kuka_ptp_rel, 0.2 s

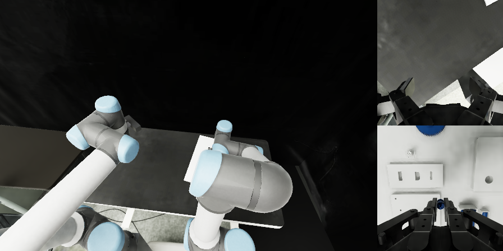R joints -193 -83 124 -130 -90 3, 466 -220 86, 0 -1 -100, -27 -96 1, 11. L joints -204 -117 115 -90 -89 18, 336 247 307, 3 0 -100, -68 -74 -2, 85. Camera -127 -43 964, 70 1 -71, 3 -100 3

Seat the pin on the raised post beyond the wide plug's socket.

R: PTP_REL {A1 2.90, A2 6.68, A3 -7.89, A4 1.22, A5 0.01, A6 2.90}
R: GRIP(0.5)
